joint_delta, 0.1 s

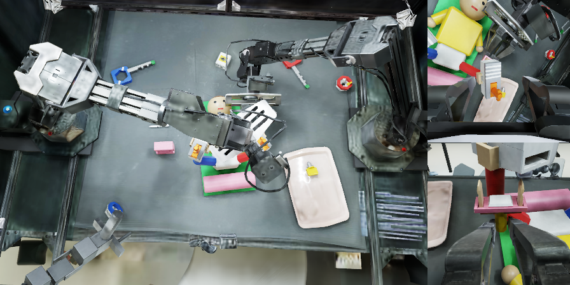R joints -26 38 7 63 101 -141, -29 -83 94, -98 -6 -17, -6 100 1, 11. L joints -16 24 -29 23 79 32, -60 -59 226, 30 -35 -89, 57 -68 46, 70. Camera -292 25 909, 28 0 -96, 5 -100 1

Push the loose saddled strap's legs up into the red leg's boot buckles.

R498499509494500498489 L496501502507495494501
